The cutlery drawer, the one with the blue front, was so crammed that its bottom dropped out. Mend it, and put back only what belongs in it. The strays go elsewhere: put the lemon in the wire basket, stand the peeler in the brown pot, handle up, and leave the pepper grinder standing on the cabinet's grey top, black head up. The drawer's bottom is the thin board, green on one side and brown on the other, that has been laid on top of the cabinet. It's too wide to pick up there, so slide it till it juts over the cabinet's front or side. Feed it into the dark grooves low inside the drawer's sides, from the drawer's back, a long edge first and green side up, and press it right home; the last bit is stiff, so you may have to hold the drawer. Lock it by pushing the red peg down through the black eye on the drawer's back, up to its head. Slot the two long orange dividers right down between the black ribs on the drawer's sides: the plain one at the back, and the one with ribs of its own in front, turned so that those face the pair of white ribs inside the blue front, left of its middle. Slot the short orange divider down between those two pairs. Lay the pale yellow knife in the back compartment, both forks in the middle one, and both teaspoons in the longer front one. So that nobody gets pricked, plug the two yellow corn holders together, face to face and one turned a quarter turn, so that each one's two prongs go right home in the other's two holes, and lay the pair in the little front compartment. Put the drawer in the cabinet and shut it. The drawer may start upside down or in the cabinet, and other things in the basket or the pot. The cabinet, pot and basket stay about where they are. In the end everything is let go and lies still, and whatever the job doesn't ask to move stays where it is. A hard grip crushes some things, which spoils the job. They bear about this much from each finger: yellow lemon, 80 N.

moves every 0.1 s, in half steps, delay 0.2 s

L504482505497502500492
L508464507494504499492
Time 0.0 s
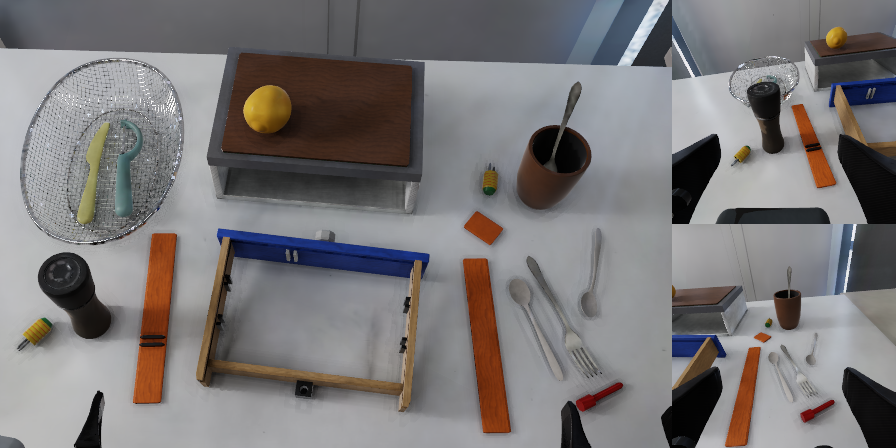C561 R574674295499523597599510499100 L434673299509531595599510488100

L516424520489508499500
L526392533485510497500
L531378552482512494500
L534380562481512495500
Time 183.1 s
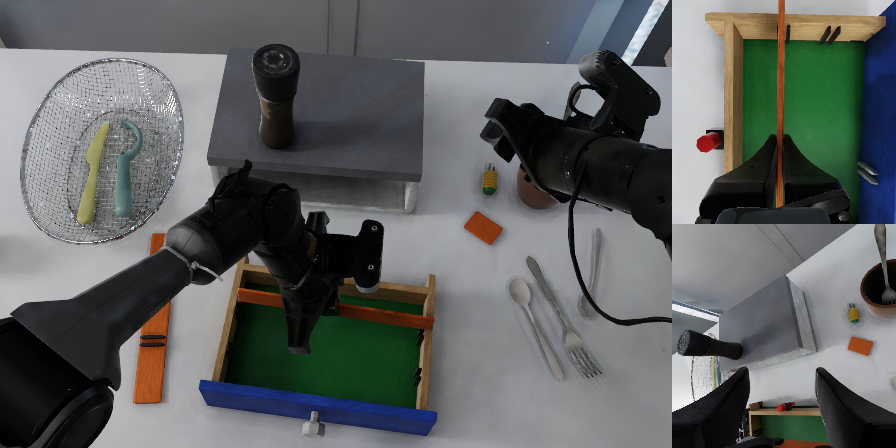C561 R546644356469567567578559477054 L504694329531595494490498401004

L499490498
L499492498
L500494500
L500496500
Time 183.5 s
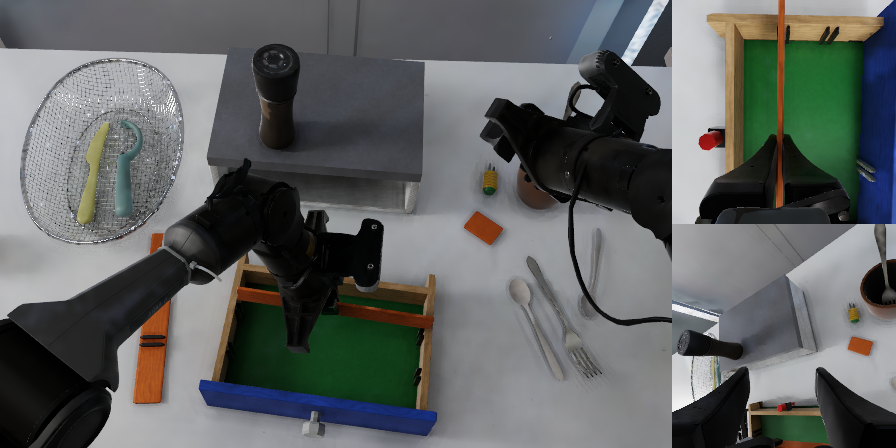C561 R546644356469567567578559477054 L504693329531595495489498401004

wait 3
L500500500
L502502499
L500506497
L502510496
L500512497
L501516494
L502514496
L503514497
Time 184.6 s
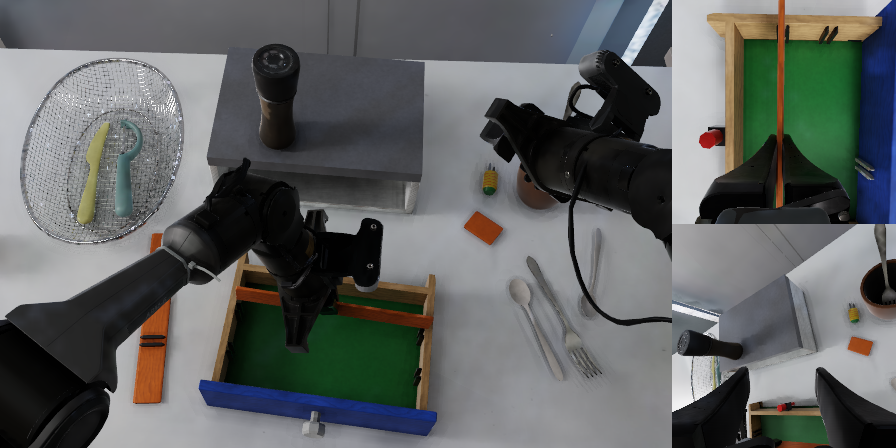C561 R546644356469567567578559477054 L503693329531595495490498401004

L503512497
L503512497
L503512497
L503512497
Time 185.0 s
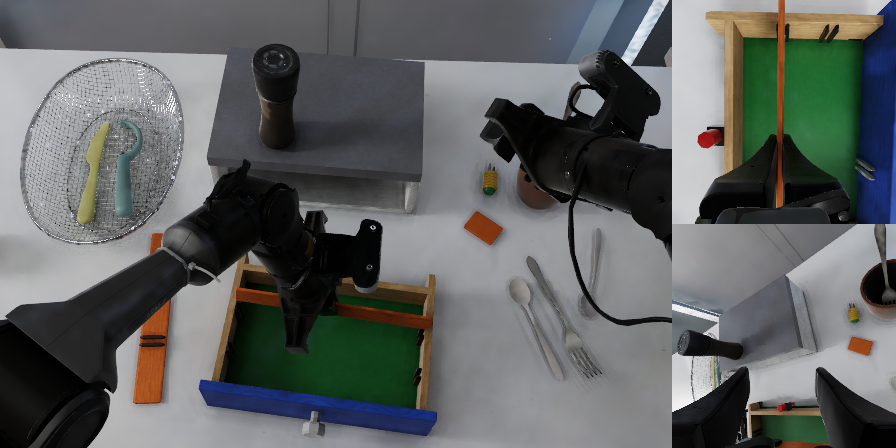C561 R546644356469567567578559477054 L503693329531595495490498401004

L503512497
L503512497
L502510496
L502508496
L502506499
L502504499
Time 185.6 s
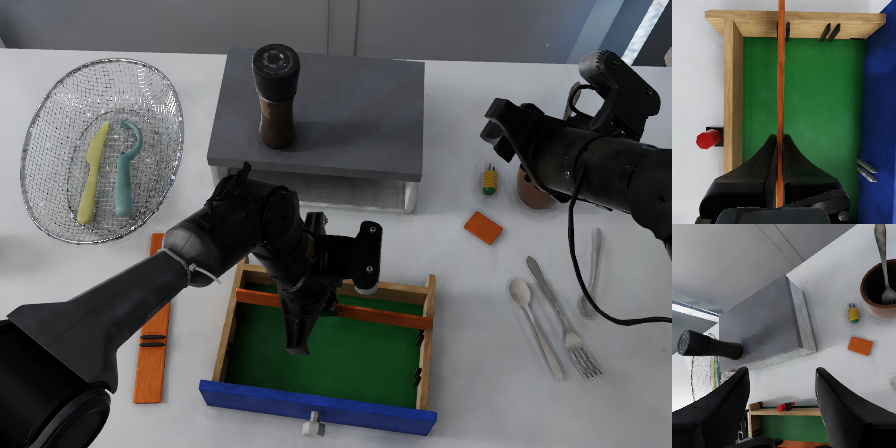C561 R546644356469567567578559477054 L503694329531595495490498401004

L502504499
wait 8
L500502500
L500506500
L502510499
L501512502
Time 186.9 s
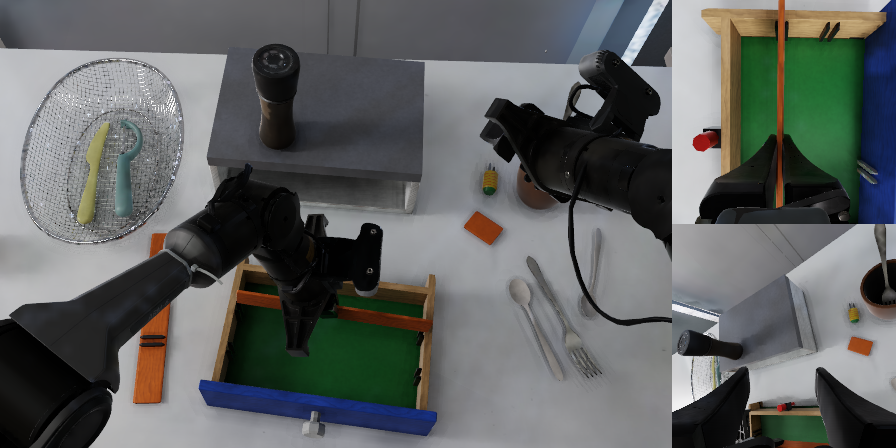C561 R546644356469567567578559477054 L503695329531595495490498401004

L501514502
L500518500
L500520500
L503520497498500504496
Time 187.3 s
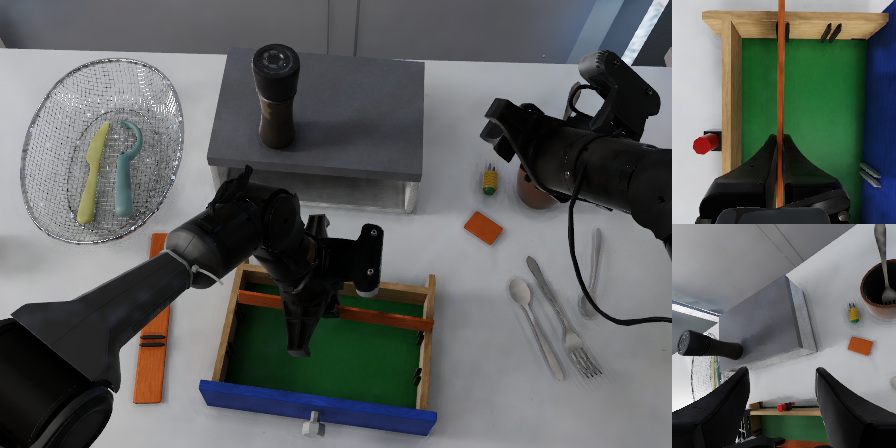C561 R546644356469567567578559477054 L504695329532595495489499401004

L505522496499500506496
L500500500500500500496
L500500500
hold
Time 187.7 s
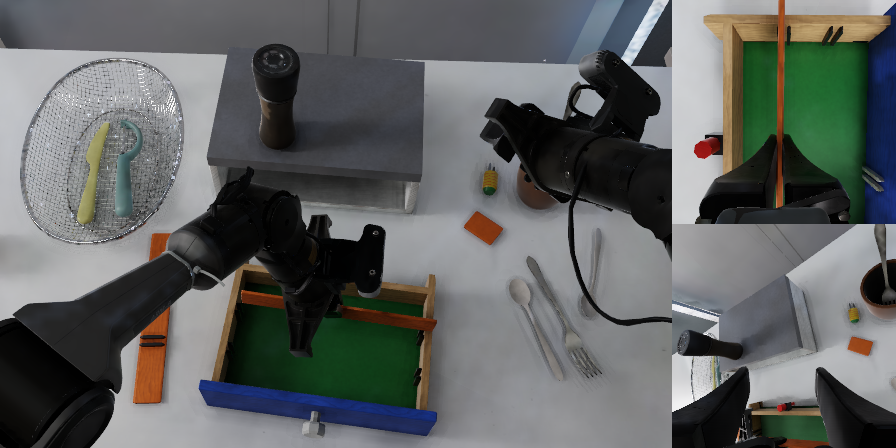C561 R546644356469567567578559477054 L505695329532595496489500401004

hold
L494498499
L494494499
L492488499498500504496
L489480499497498505496
L487476500
L488476502
L491480505
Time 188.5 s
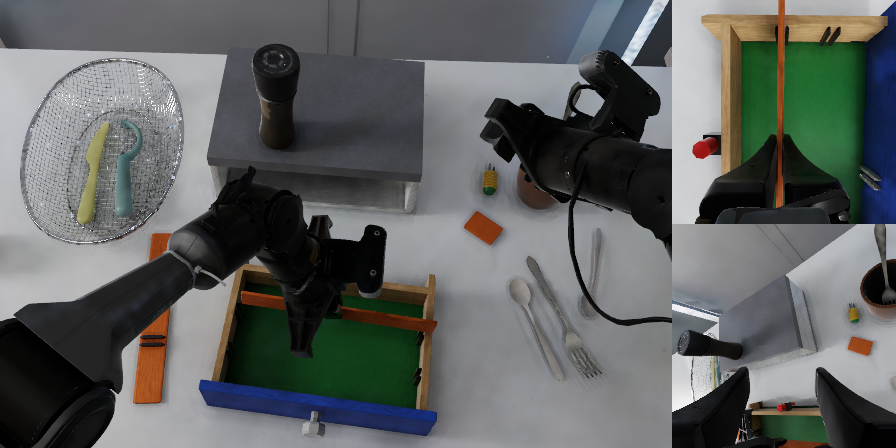C561 R546644356469567567578559477054 L505695328531595495489498401004

L492482506
L493482508
L495482507
L495482507
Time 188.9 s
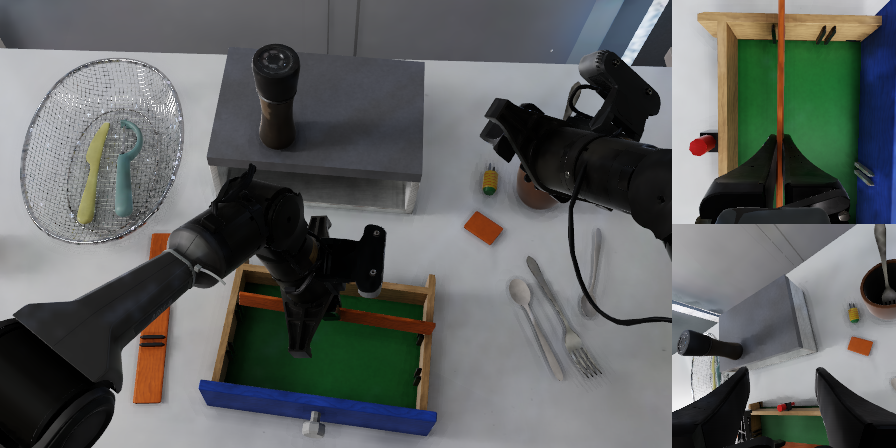C561 R546644356469567567578559477054 L504694328530595494489497401004

L495482507
L495482507
L495482507
L495486507
L495492504
L497498503
hold
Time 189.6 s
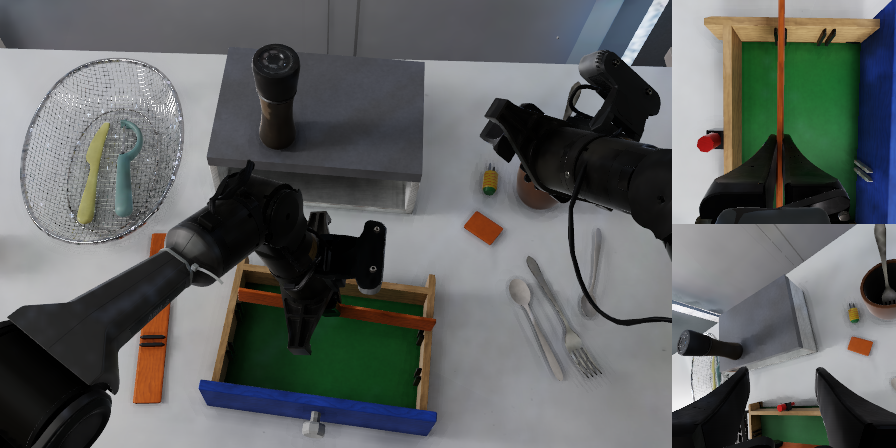C561 R546644356469567567578559477054 L504692328530595495489498401004

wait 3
L496500501
L494502502
L490502503
L486504501497502500496
L487508500
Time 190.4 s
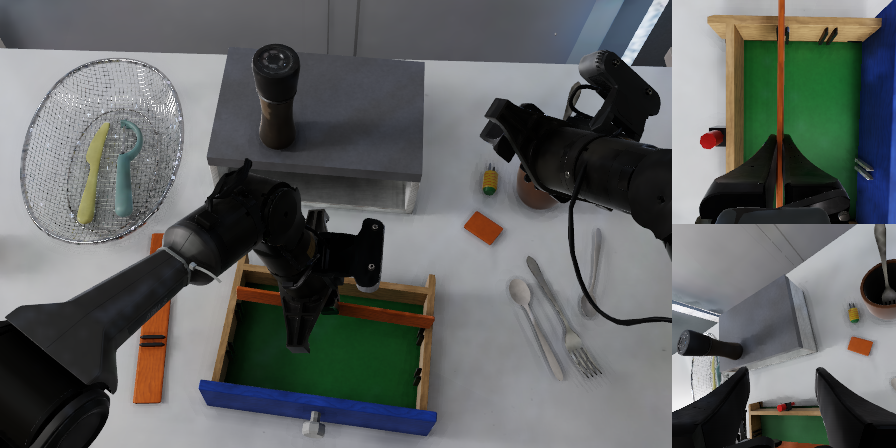C561 R546644356469567567578559477054 L503692329531595495490498401004

L488512497
L495516494
L498518491
L501516494
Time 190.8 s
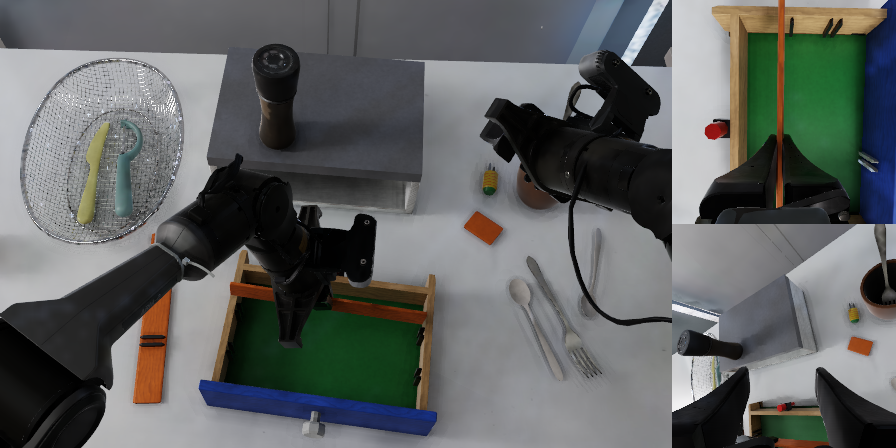C561 R546644356469567567578559477054 L501692330530595495489498401004

L501514494
L502512496
L502512496
L503510497
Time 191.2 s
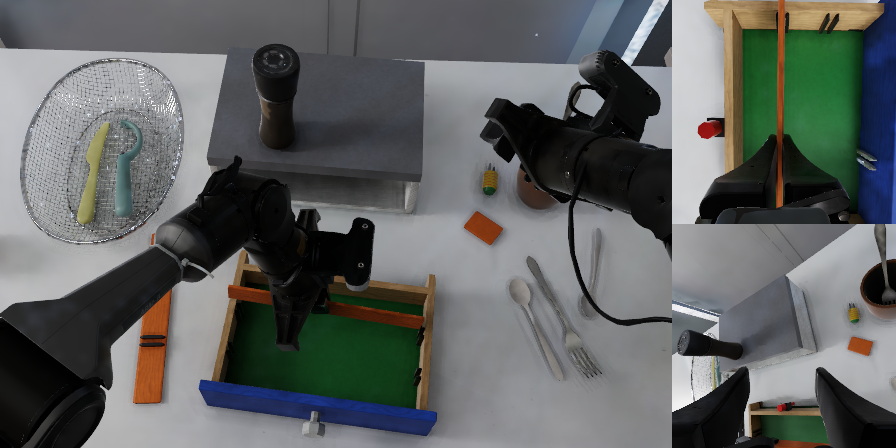C561 R546644356469567567578559477054 L501693329530595494489497401004

L503510497
L502508499
L502508499
L502508499
L502508499
L502508499
L503506500
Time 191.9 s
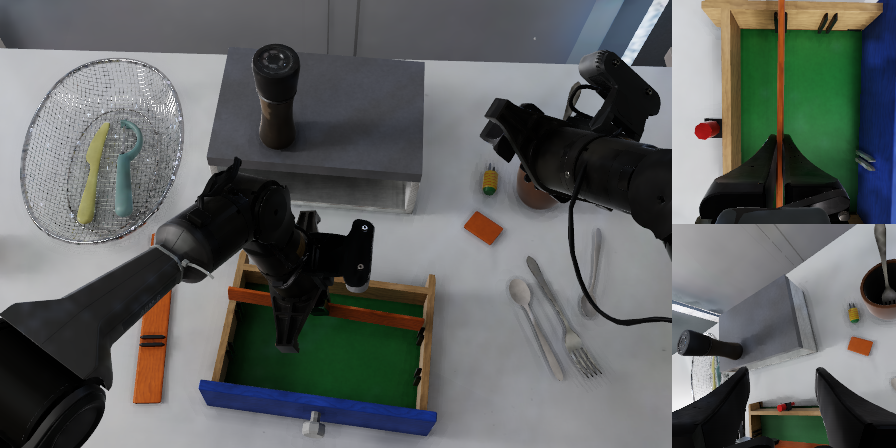C561 R546644356469567567578559477054 L501694329530595494489497401004

L500506500
L500504500
hold
hold
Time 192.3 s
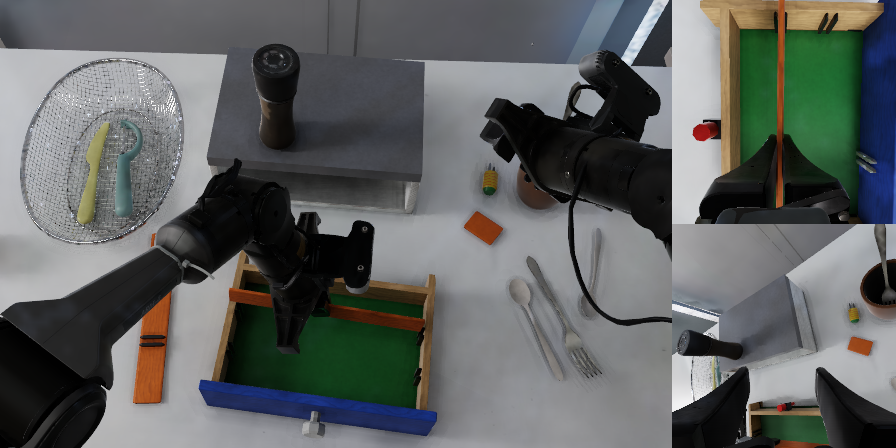C561 R546644356469567567578559477054 L501694329530595493489497401004

L501502502
L503500500
L504494502
L507490502
L507492502502500499496
L507496502
L506500501
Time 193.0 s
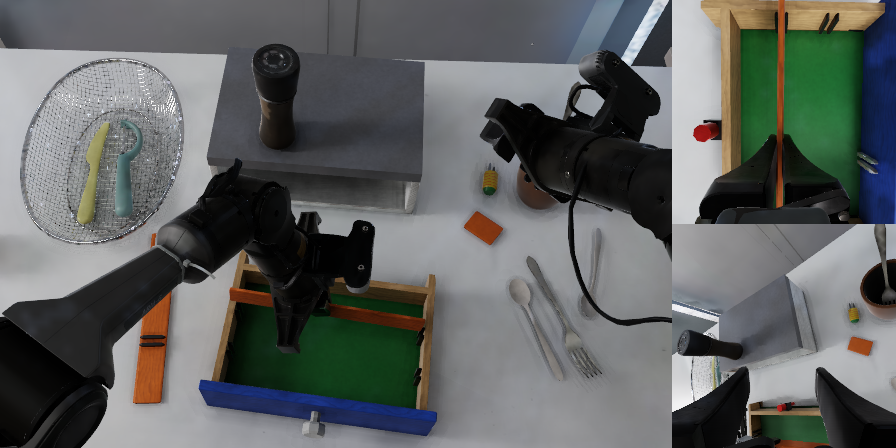C561 R546644356469567567578559477054 L501694329531595494489497401004

L504502502
L504504502
L503504500
L504502499
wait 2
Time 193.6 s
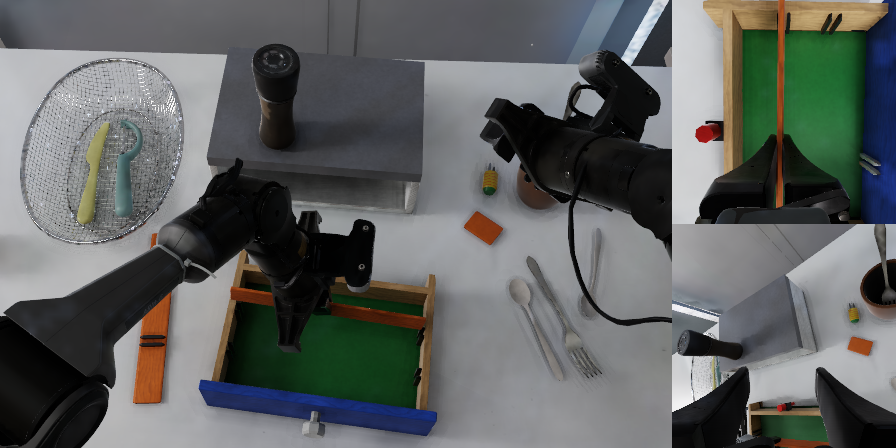C561 R546644356469567567578559477054 L501694330531595494489497401004

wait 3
L502504499
L503504497
L502508496
L502510496
L502514496
L503514495
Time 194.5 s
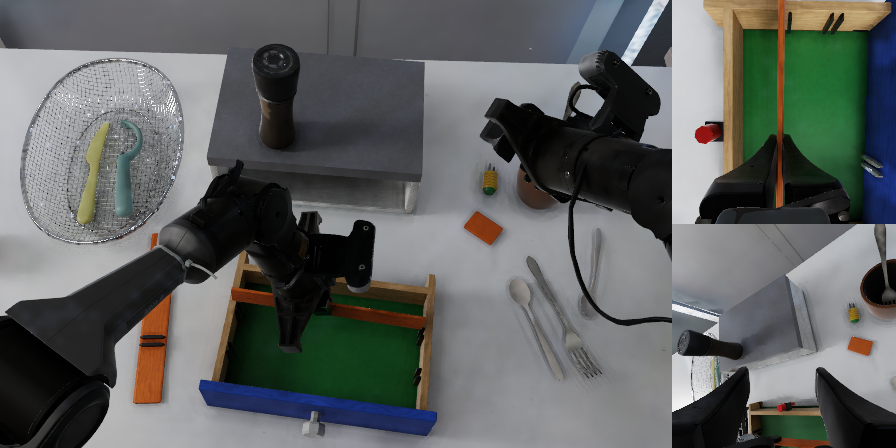C561 R546644356469567567578559477054 L502695330531595494489498401004

L505512496
L509512495
L500500500
hold
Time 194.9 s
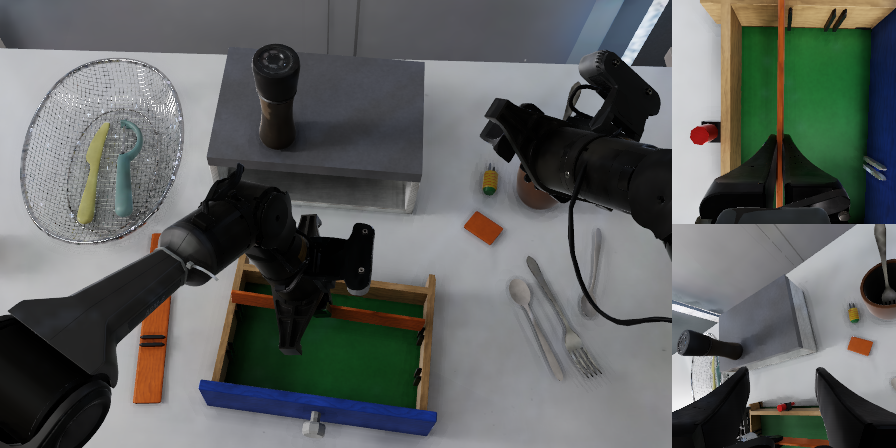C561 R546644356469567567578559477054 L502697330531595495489498401004

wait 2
L502496499
L502492499
L502480496501500502496
L503468495
L505466496
L505466496
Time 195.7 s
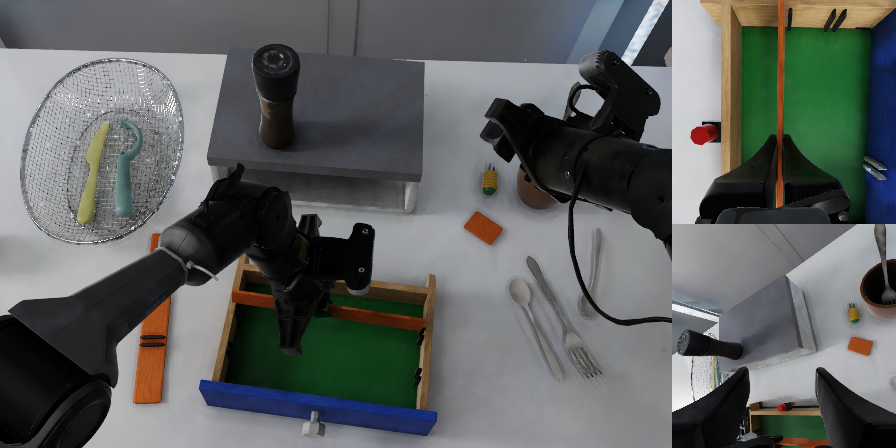C561 R546644356469567567578559477054 L502696330531595494490498401004

L502474499
L499480498
L500484500
L500484500
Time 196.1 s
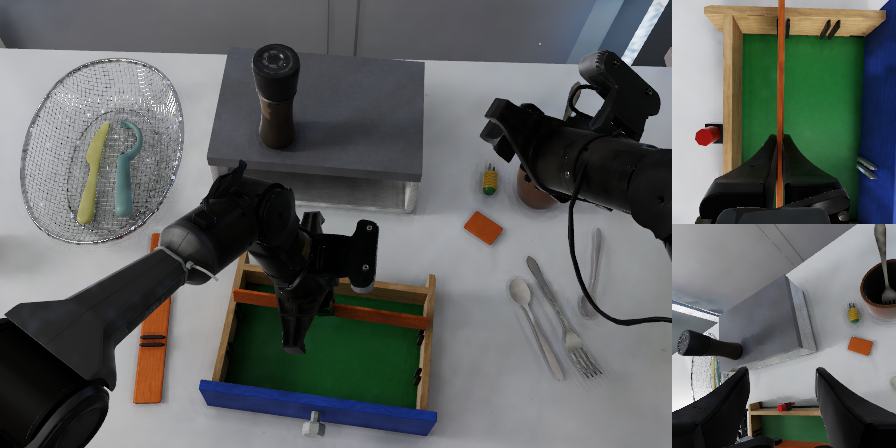C561 R546644356469567567578559477054 L502694329531595494490497401004

L498484501
L498484501
L498484501
L498484501
L498484501
L498486501
L500490500
L500490500
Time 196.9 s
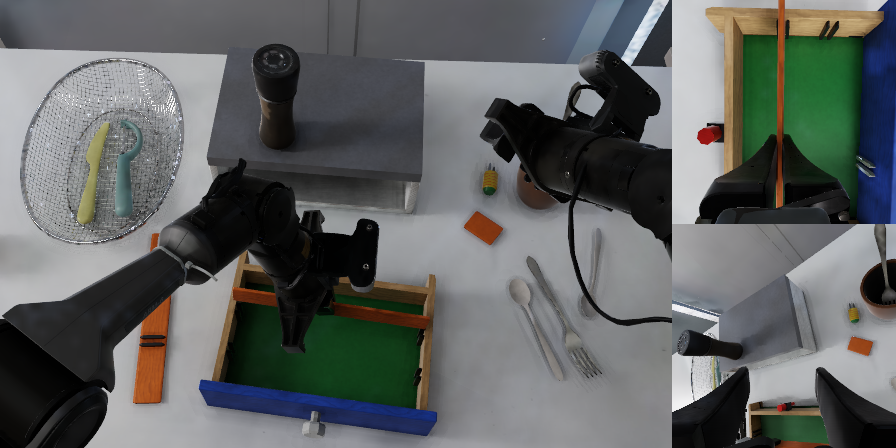C561 R546644356469567567578559477054 L502693329531595495490498401004

L500490500
L500490500
L500490500
L500490500
L500492500
L500496500
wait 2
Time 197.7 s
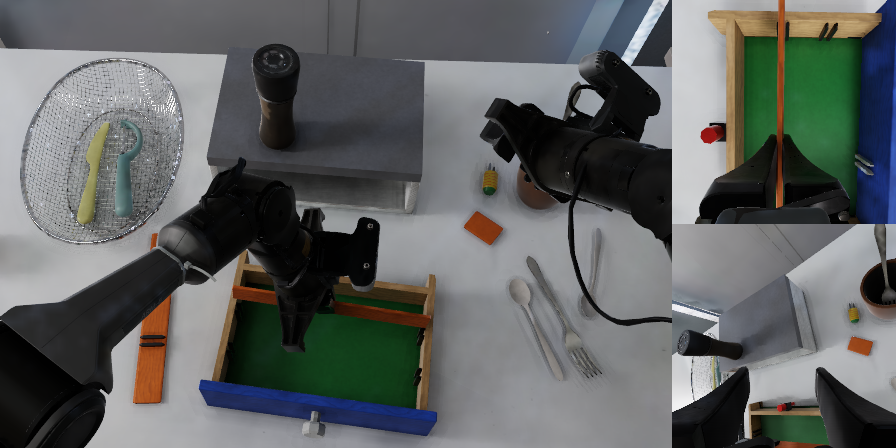C561 R546644356469567567578559477054 L502692329531595495489498401004

hold
L500500500
L500502500
L497506500
L497510500
L496514498
L496518495
L496516498
L497514500
L500510500
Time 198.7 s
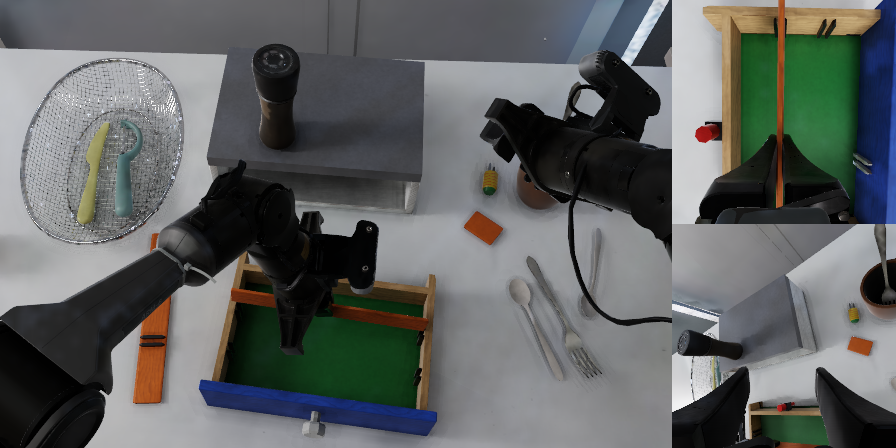C561 R546644356469567567578559477054 L502693328530595495489498401004

L500510500
L500508500
L500508500
L500508500
L500508500
L500508500
L500508500
L500508500
L500506500
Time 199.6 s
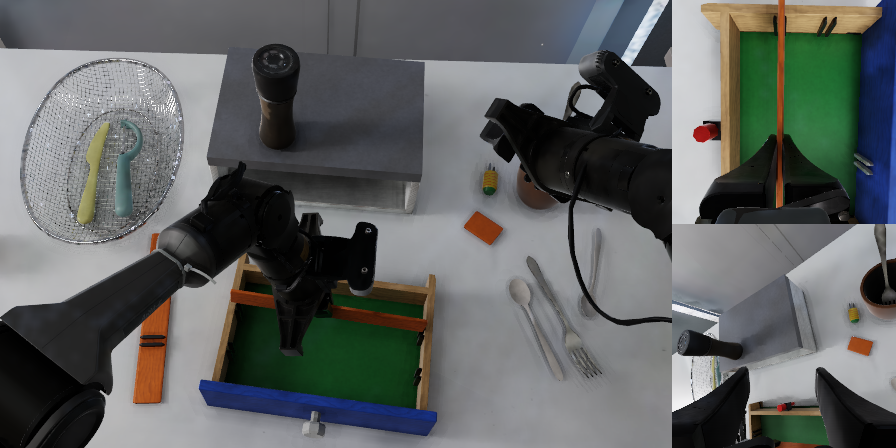C561 R546644356469567567578559477054 L502693328530595495489498401004

hold
hold
hold
hold
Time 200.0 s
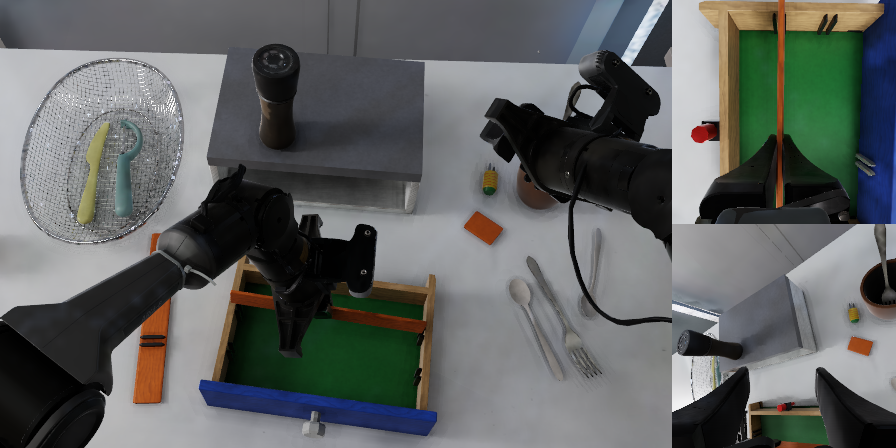C561 R546644356469567567578559477054 L502694328530595495489498401004

L500502500
L501504502
L500508503
L500512503497500500496
L500514503
L500518503
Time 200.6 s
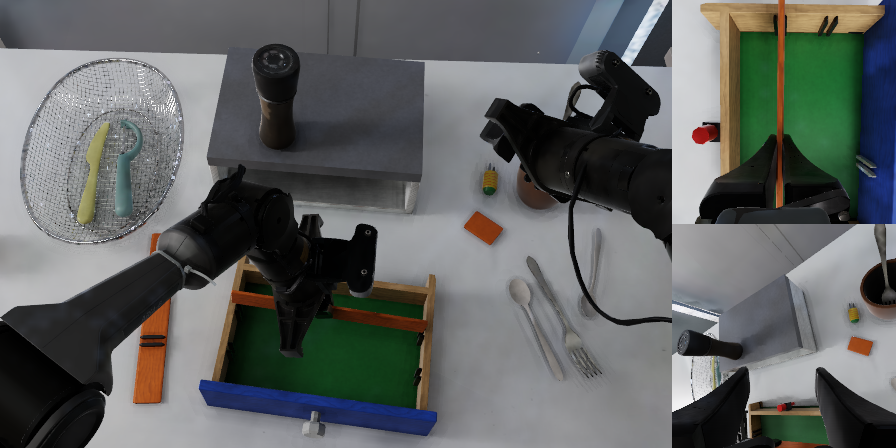C561 R546644356469567567578559477054 L502694328531595495489499401004

L501516504
L501516504
L504516502
L506514501
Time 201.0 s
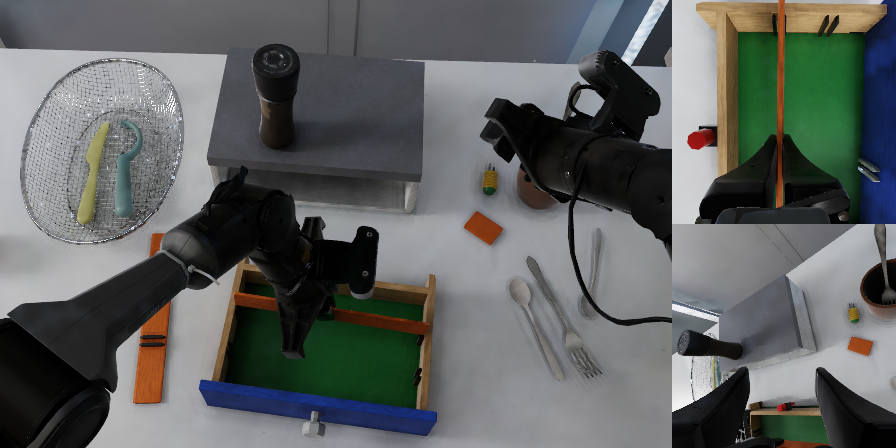C561 R546644356469567567578559477054 L502696328531595494489498401004

L506514501
L504514499499500498496
L503518500499500496496
L503520500498500491496
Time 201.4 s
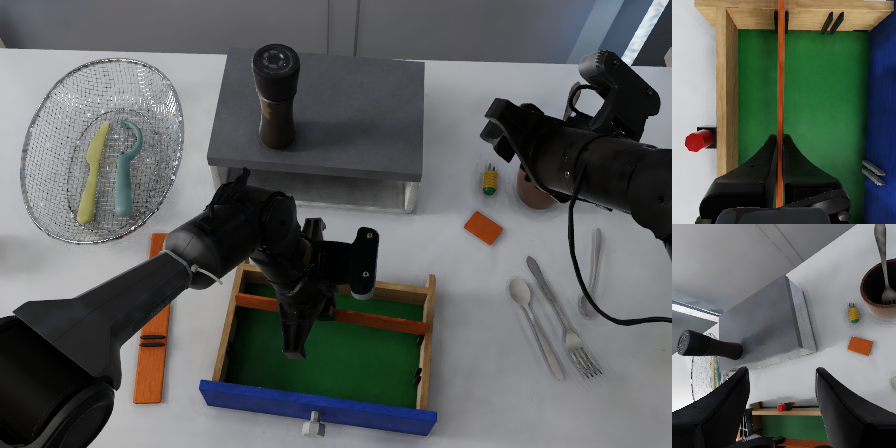C561 R546644356469567567578559477054 L503697329531595494489498401004

L503522500498500491496
L500524500497500493496
L500520500
L500520500
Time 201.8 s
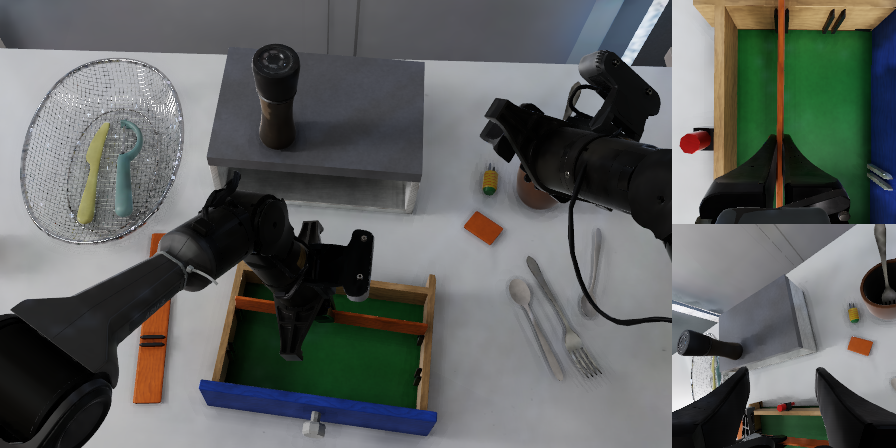C561 R546644356469567567578559477054 L502699329535594494489498401004

L500522500499500498496
L500520500
L500522500
L499522498
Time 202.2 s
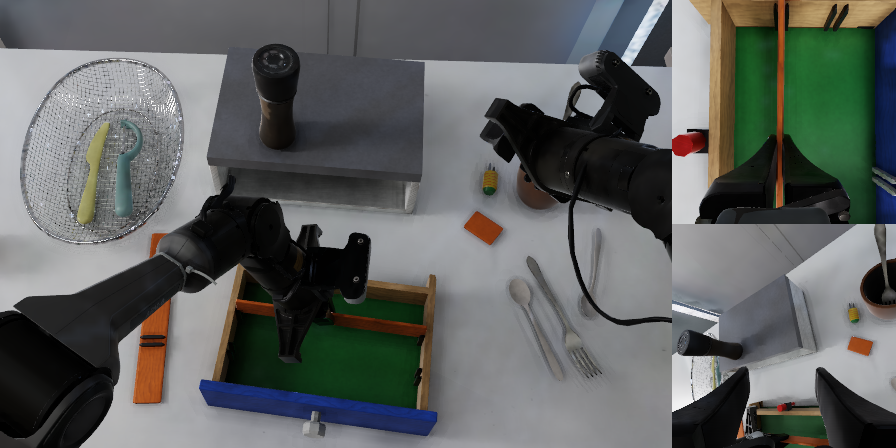C561 R546644356469567567578559477054 L503702329536593494488498401004

L499522498
L499522498
L498522501
L498518501
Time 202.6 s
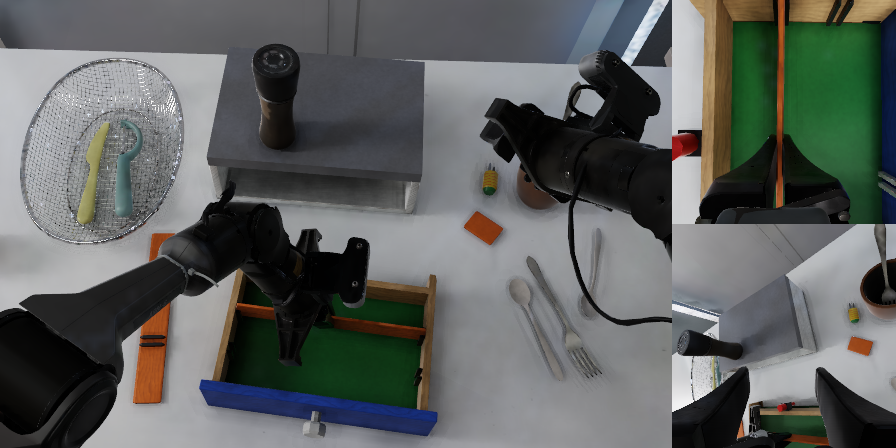C561 R546644356469567567578559477054 L503704329537593494489498401004

L497516500
L497514500
L497512500
L499510498
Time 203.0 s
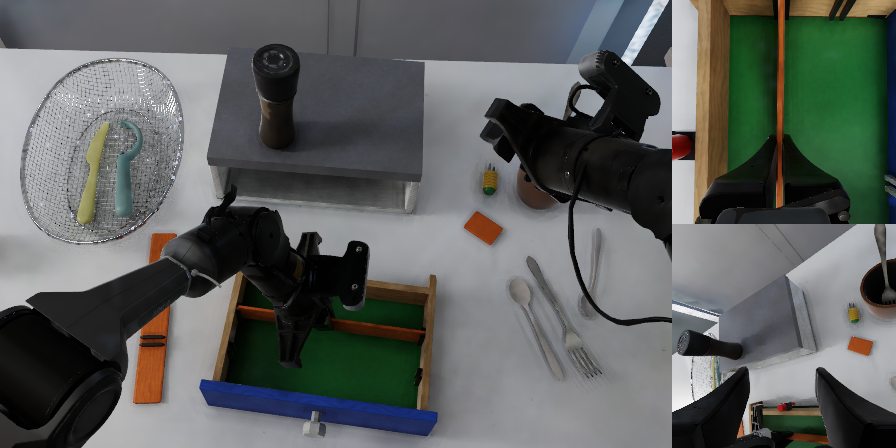C561 R546644356469567567578559477054 L503706329537593494488498401004

L499508498
L499506498
L499506498
L499506498
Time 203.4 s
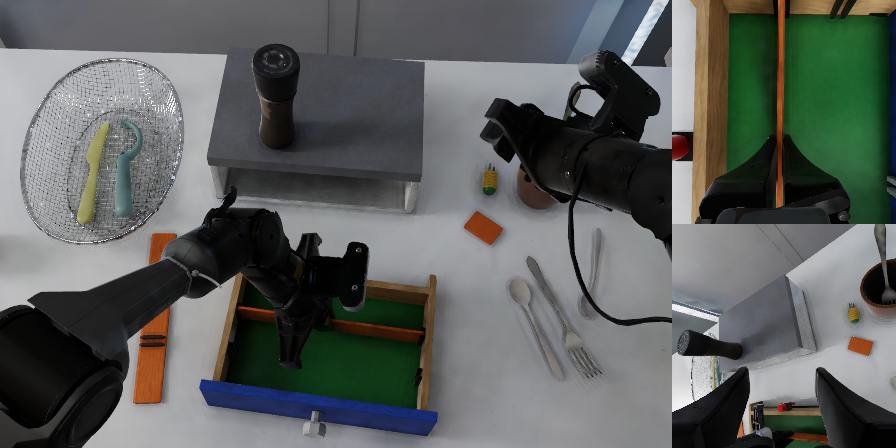C561 R546644356469567567578559477054 L503707329537593494488498401004

L499506498
L499506498
L499504498
L499504498
hold
L499504498
L499504498
L497504500
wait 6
L500502497499500498514
L499502498500500500511
L500502497500500500507
L501496502
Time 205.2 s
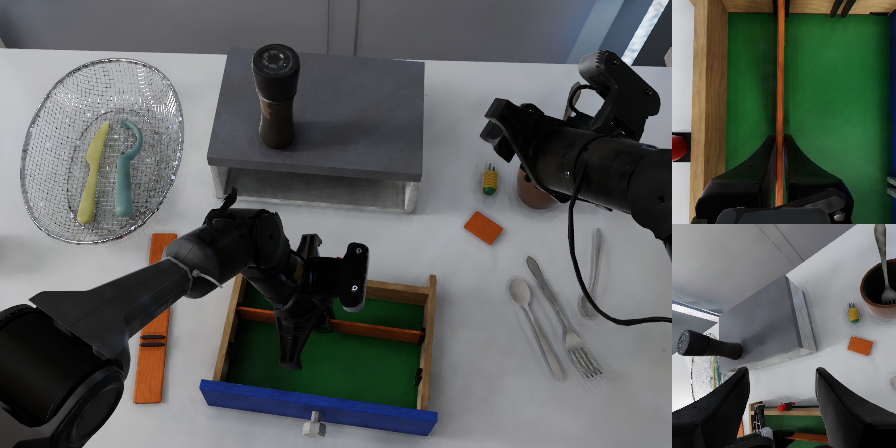C561 R546644356469567567578559477054 L503707329537593493488497401011

L501494504
L501492504
L498478504
L495464504
L488434507
L479406509502498499500
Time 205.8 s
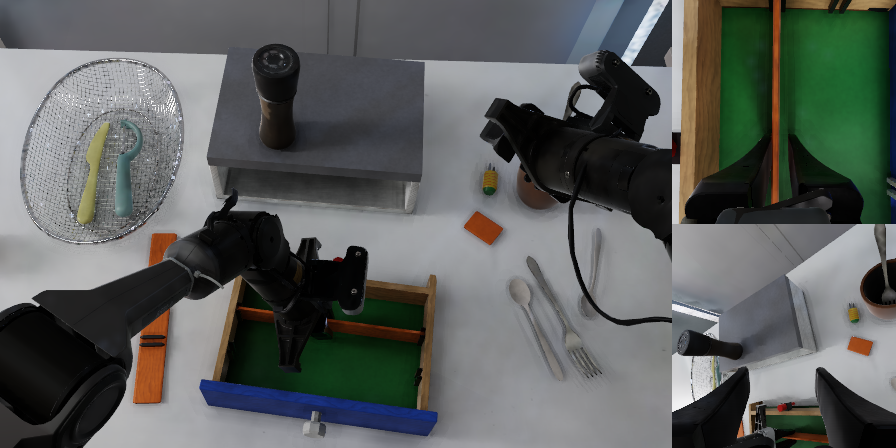C561 R546644356469567567578559477054 L502708328536593492488497401014

L467402519503490500500
L457410527503482500500
L444434535503472500500
L434450543503466500500
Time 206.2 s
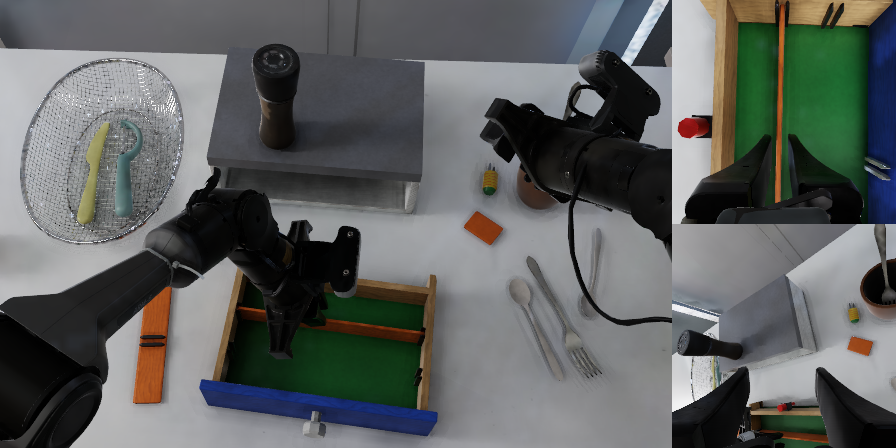C561 R546644356469567567578559477054 L499698329537593493491496400014

L429464549503460500500
L424476549501456502500
L445484534501468502500
L445484534501468502500
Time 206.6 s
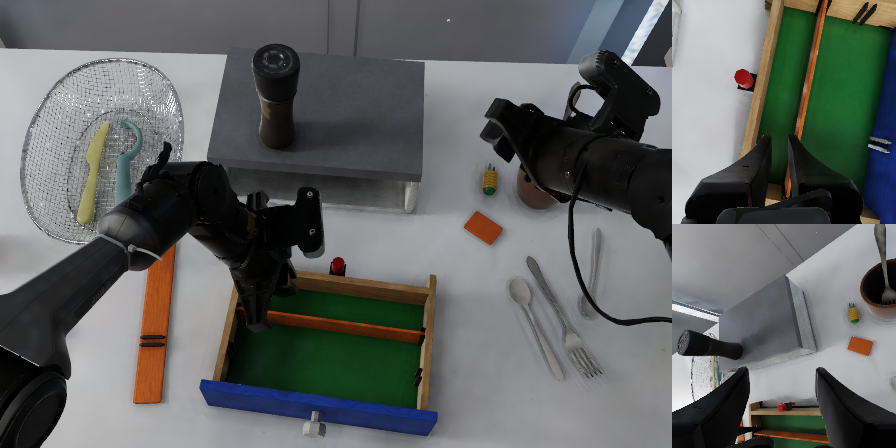C561 R546644356469567567578559477054 L490692336538593500510496401014

L437482543504462502500
L453482535506470501500
L444482542507466502500
L437482546506462501500
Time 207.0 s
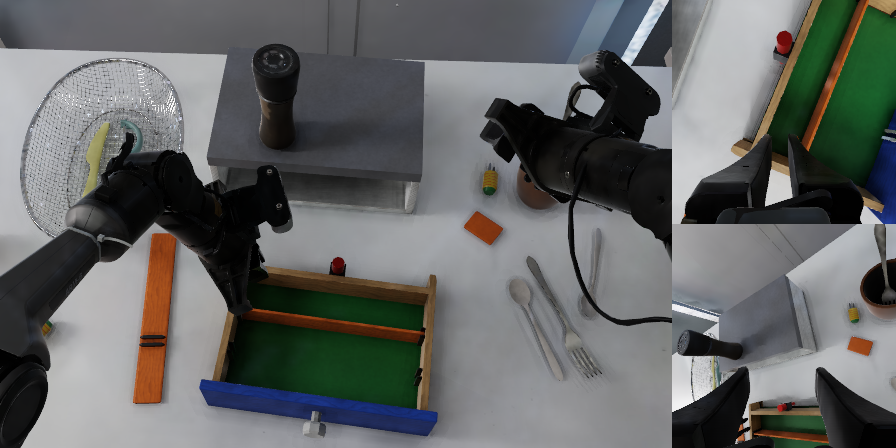C561 R546644356469567567578559477054 L481691341536593505529494404014

L451482534506472501500
L443480541506468501516
L437480546505462503516
L452480536504470502508
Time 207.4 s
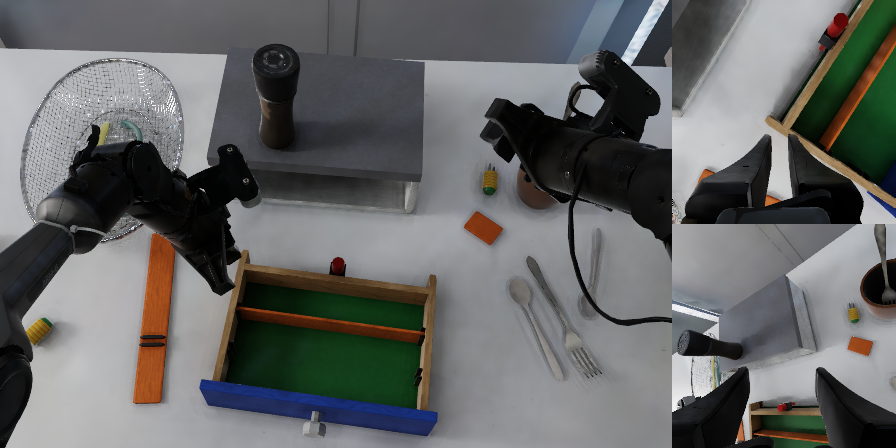C561 R546644356469567567578559477054 L473691347534593511545494411018

L445478544507466502500
L439478552507464502500
L451480544507470502500
L444482548507466502500
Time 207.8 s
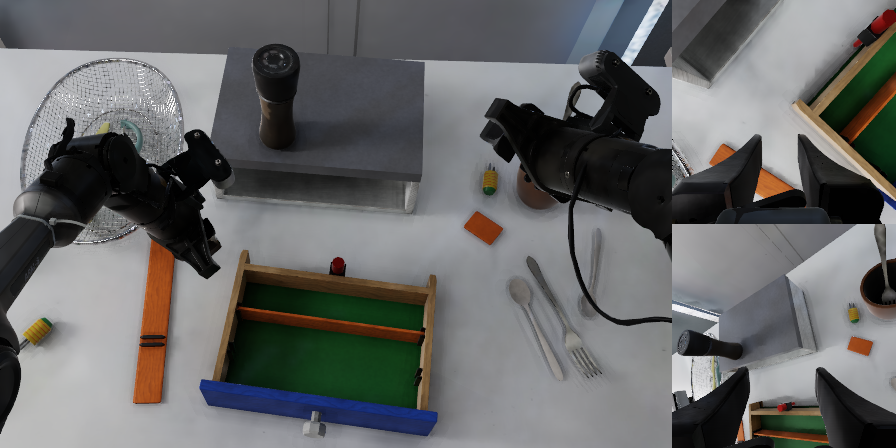C561 R546644356469567567578559477054 L465691352530594516560494420030

L436482551507462502500
L450482543507470502500
L441480548507468502500
L436480551507462502500
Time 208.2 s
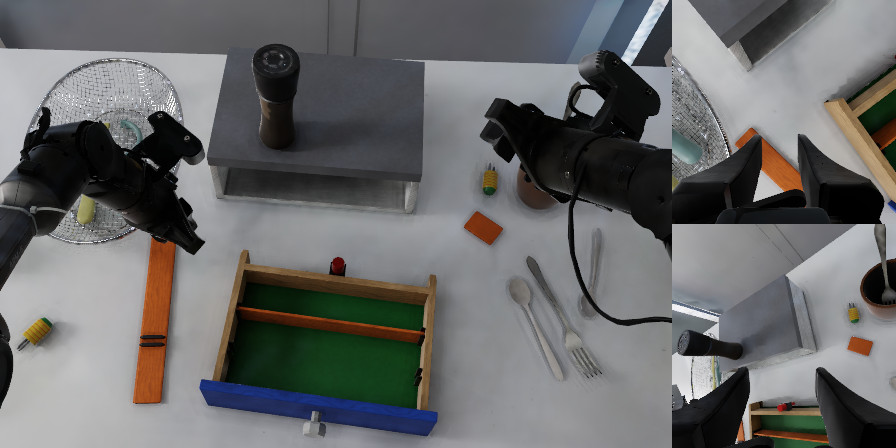C561 R546644356469567567578559477054 L457690358526594521574494433030

L450480543507470502500
L443480543504466502500
L435478550505462503500
L447480540504470502500
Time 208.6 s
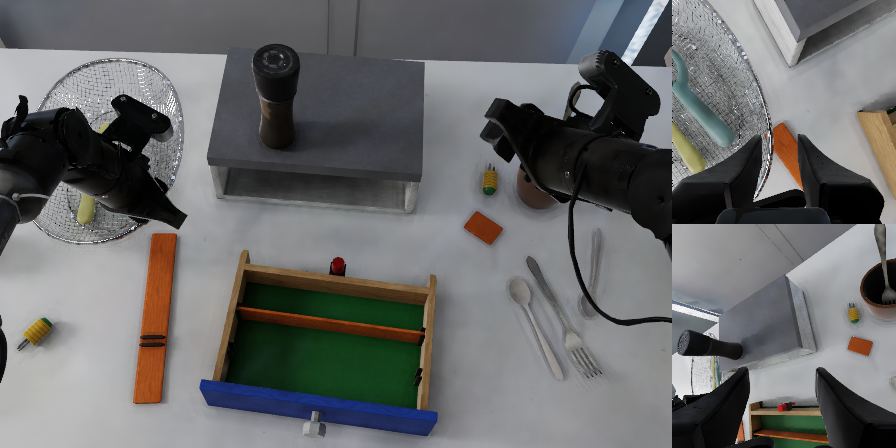C561 R546644356469567567578559477054 L448690364521594525585495447030

L442480539504468502500
L436482541503464503500
L449482533503470503500
L445480534503468503500
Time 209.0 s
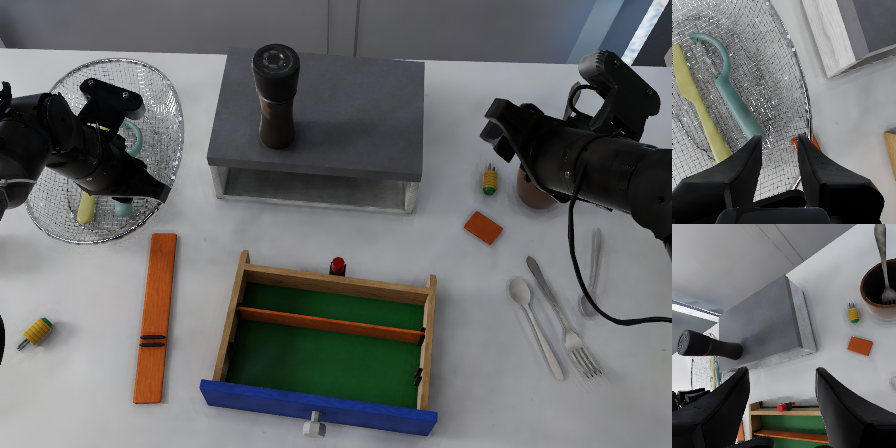C561 R546644356469567567578559477054 L440690371516594529593496463030

L445480534503468503500
L447480533504470502500
L450480530503472503500
L454480526503476503500
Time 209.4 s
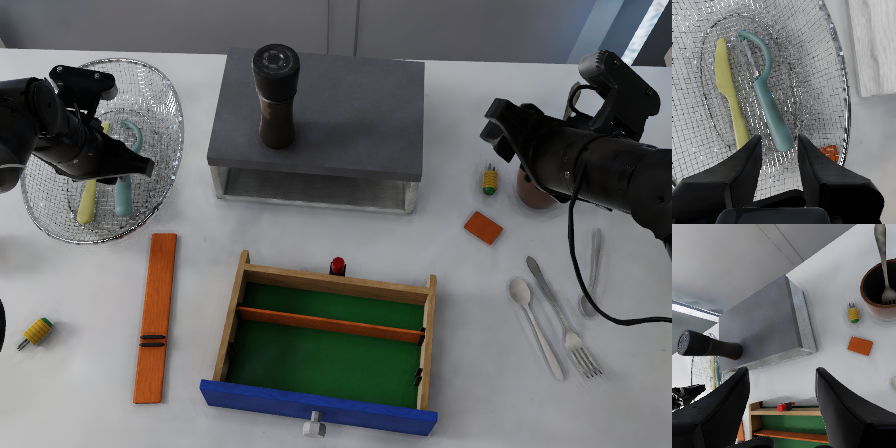C561 R546644356469567567578559477054 L433690376510595531598497480030

L462478523503480503500
L467480519504484502500
L471480515504486502500
L476480514504488502500
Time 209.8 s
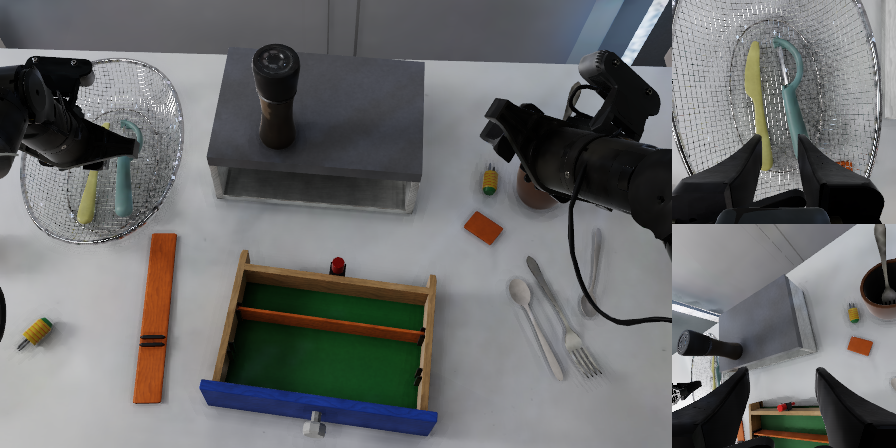C561 R546644356469567567578559477054 L427690380505595531600497492030

L477480513503488503500
L476480514503488503500
L474480513503488503500
L478480510503492503500
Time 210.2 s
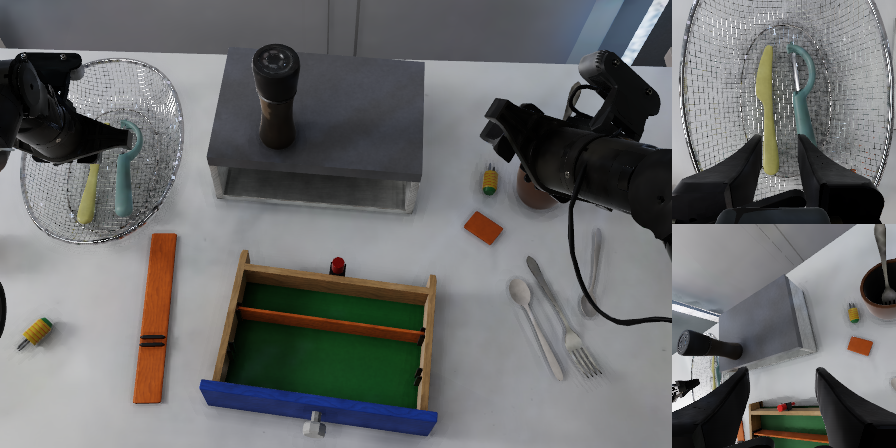C561 R546644356469567567578559477054 L424690382504595531600496498030

L485480507505494503500
L488478504505496503500
L491480505505498503500
L491480505
